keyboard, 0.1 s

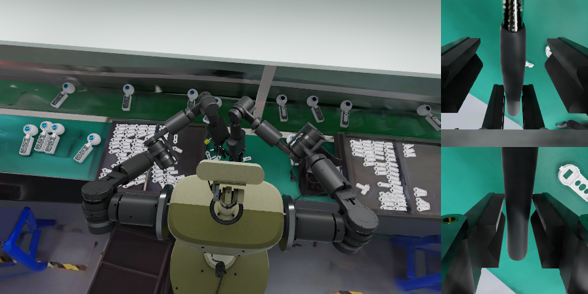R 109 1163 563, 12 99 -10, 63 0 77, 20. L 54 1153 609, 30 92 -24, 64 -1 77, 47. Camera 1249, 2 88 48, 100 -2 0

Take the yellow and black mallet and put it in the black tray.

R> x20 L> a1 w1 x44
